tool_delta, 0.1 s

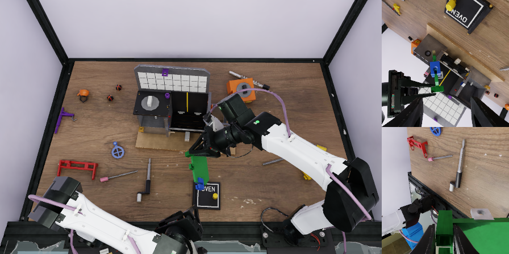R 17 785 383, -76 65 -7, 65 76 6, 14. L -4 781 203, 25 59 77, -81 56 -16, 43. Camera 979, 1 86 51, 100 -1 0

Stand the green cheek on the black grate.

R496486496506499498486 L484483511511493501499
